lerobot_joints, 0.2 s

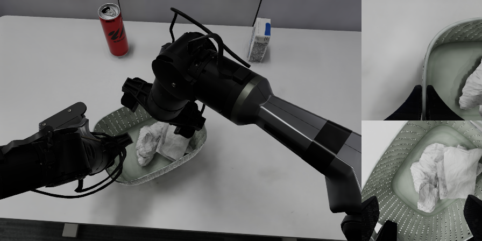R joints 52 110 -98 -1 65 71, 275 50 187, 16 24 -96, -31 -91 -28, 82. L joints -51 78 -41 26 48 -96, 212 158 123, 34 5 -94, 51 -85 14, 3. Camera 24 -12 678, 45 3 -89, 8 -100 0
{"right_j1.pos": 52.5, "right_j2.pos": 110.2, "right_j3.pos": -97.6, "right_j4.pos": -0.6, "right_j5.pos": 65.3, "right_j6.pos": 71.3, "right_grip.pos": 82, "left_j1.pos": -50.8, "left_j2.pos": 78.3, "left_j3.pos": -41.1, "left_j4.pos": 26.3, "left_j5.pos": 48.1, "left_j6.pos": -95.9, "left_grip.pos": 3}

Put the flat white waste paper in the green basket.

{"right_j1.pos": 52.5, "right_j2.pos": 109.6, "right_j3.pos": -97.1, "right_j4.pos": -0.7, "right_j5.pos": 64.9, "right_j6.pos": 70.9, "right_grip.pos": 83, "left_j1.pos": -50.8, "left_j2.pos": 78.3, "left_j3.pos": -41.1, "left_j4.pos": 26.3, "left_j5.pos": 48.1, "left_j6.pos": -95.9, "left_grip.pos": 0}
